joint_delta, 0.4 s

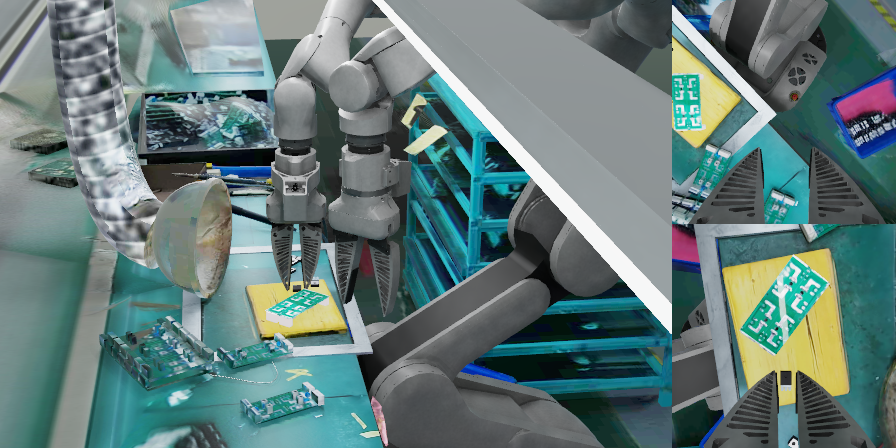R joints 13 -2 -122 -62 71 -59 37, 542 -18 30, 0 0 -100, 96 -29 0, 24. L joints -38 40 147 -86 -16 -26 -57, 516 266 117, -2 -1 -100, -59 81 0, 63. Camera 1037 1665 815, -30 -88 -36, -95 32 0

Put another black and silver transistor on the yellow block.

R530482484468477523546499 L500500500500500500500501
